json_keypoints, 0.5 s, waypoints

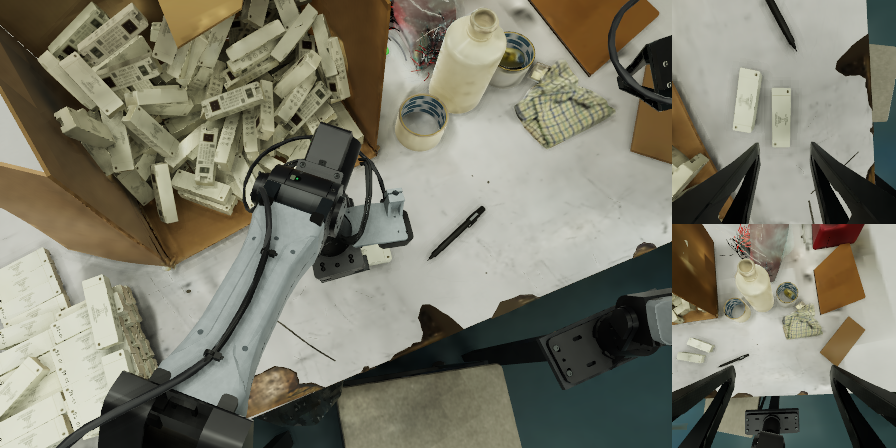R 269 -357 304, 47 -2 -88, -2 -100 1, 98. L 260 22 84, -7 -28 -96, -98 17 3, 54. Camera 100 106 754, 29 -12 -95, -37 -93 0
{"right": {"points": [212.4, -354.9, 409.9, 270.5, -298.3, 303.5, 267.7, -416.5, 304.8]}, "left": {"points": [268.6, 55.4, 199.1, 223.3, 28.2, 85.2, 296.1, 15.5, 83.3]}}

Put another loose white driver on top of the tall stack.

{"right": {"points": [212.4, -354.9, 410.0, 270.6, -298.3, 303.6, 267.7, -416.5, 304.9]}, "left": {"points": [270.5, 47.8, 130.6, 224.5, 17.2, 17.7, 297.3, 2.5, 16.5]}}
